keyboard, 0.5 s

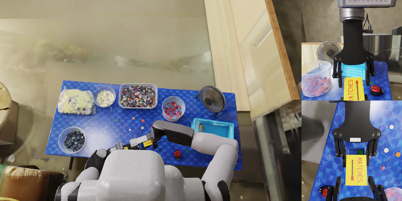R 21 1250 198, -10 99 -3, -27 0 96, 58. L -20 1277 189, 96 9 28, 28 0 -96, 42. Camera 1419, 1 94 34, 100 -1 0

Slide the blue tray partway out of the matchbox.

R> a2 f1 s1 x4 L> x42
